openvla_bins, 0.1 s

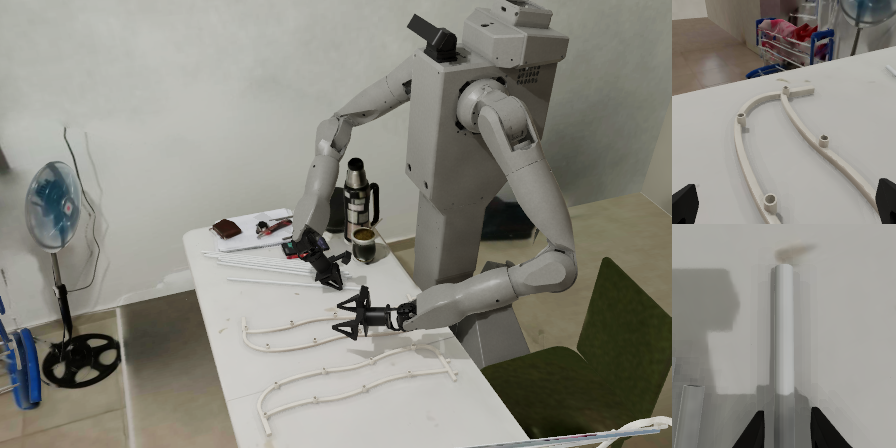R 12 211 2181, 57 71 41, -11 56 -82, 23. L 7 278 1905, -97 3 22, 17 -56 81, 89. Camera 1421, 0 -83 -56

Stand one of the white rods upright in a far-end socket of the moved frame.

128 127 129 129 127 127 0 128 128 128 128 128 128 254
